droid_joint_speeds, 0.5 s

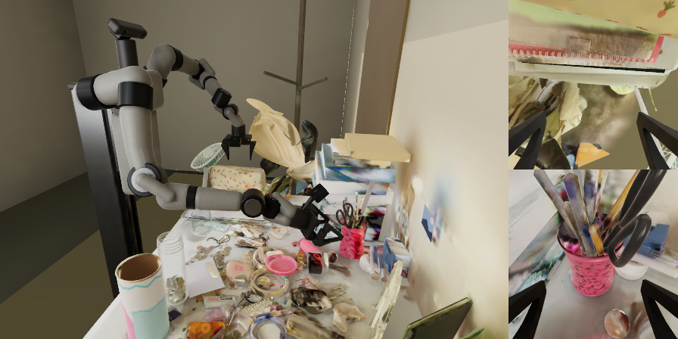R joints -9 20 -8 -85 18 17 -11, 637 -213 93, 89 25 -38, 27 -96 -1, 89. L joints -55 72 -74 -140 -6 58 -58, 314 179 172, 1 0 -100, -100 0 -1, 89. Camera 485 -963 539, -9 94 -34, 100 10 0

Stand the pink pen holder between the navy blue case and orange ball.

[-0.31, -0.37, 0.09, 0.70, -0.23, -0.29, -0.06, 0.00, 0.00, 0.00, 0.00, 0.00, 0.00, 0.00, 0.00, 0.01]
